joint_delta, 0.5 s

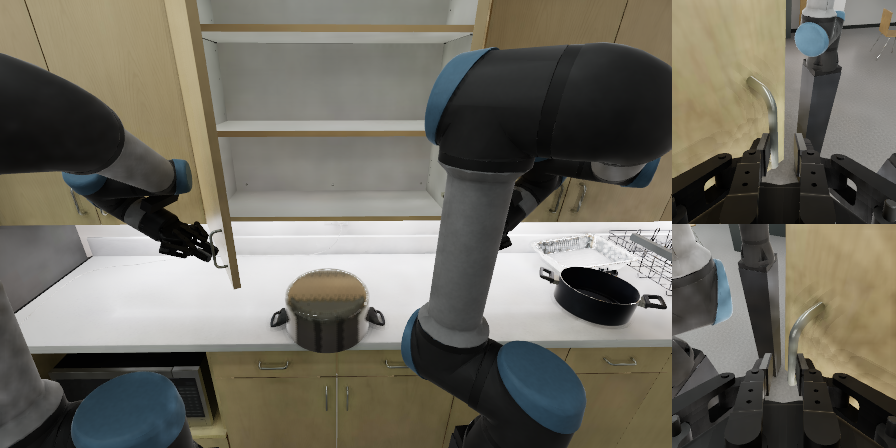R joints -227 -91 109 -58 -70 -164, 329 -325 427, -25 76 -60, 95 31 0, 22. L joints -170 -84 109 -74 -142 138, 379 292 427, -27 -84 -47, -95 31 0, 22. Camera -300 39 800, 91 -8 -41, -8 -100 0

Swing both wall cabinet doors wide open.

R483516480511463469501 L522453572373451375499
